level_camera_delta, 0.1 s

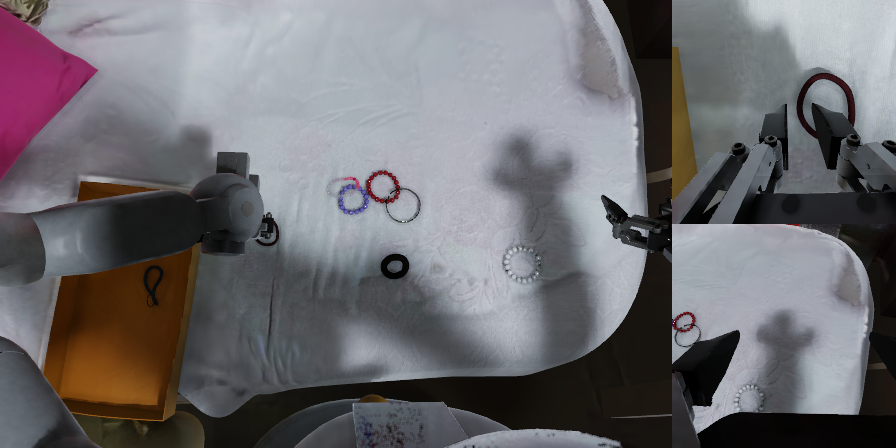R 408 824 315, -19 60 78, 97 -1 24, 98. L -144 1075 333, 1 98 21, 100 0 -3, 23. Camera 1099, 0 95 31, 100 0 0

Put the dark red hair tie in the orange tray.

L498504502500501500477
